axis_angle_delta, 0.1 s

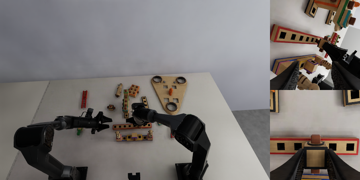R 284 -55 67, 23 2 -97, 0 -100 -2, 31. L 266 133 115, 19 -83 -53, 34 -45 83, 46. Camera -96 -35 887, 62 0 -79, -3 -100 -3

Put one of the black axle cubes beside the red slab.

right position: -0.1 0.1 -0.8; rotation: -0.60 0.19 0.78 0.3; gripper: 0.0
left position: -0.5 -0.3 -0.2; rotation: -0.56 0.83 0.05 2.0; gripper: 4.5
